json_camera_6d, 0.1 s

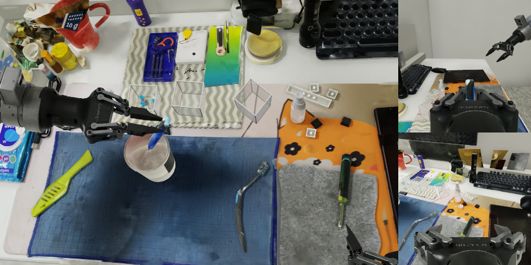R 268 123 650, -8 -49 87, 96 -26 -6, 102. L -67 -13 729, 99 14 5, -11 91 -39, 18. Camera 855, -17 -38 -91
{"right": {"position": [0.268, 0.123, 0.650], "rotation": [-0.259, -0.830, -0.494, 0.963, -0.262, -0.065], "gripper": 0.102}, "left": {"position": [-0.067, -0.013, 0.729], "rotation": [0.100, -0.381, -0.919, -0.114, 0.913, -0.391], "gripper": 0.018}}

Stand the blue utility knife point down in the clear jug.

{"right": {"position": [0.268, 0.123, 0.650], "rotation": [-0.259, -0.830, -0.494, 0.963, -0.262, -0.065], "gripper": 0.102}, "left": {"position": [-0.070, 0.005, 0.771], "rotation": [0.108, -0.389, -0.915, -0.114, 0.909, -0.400], "gripper": 0.000}}
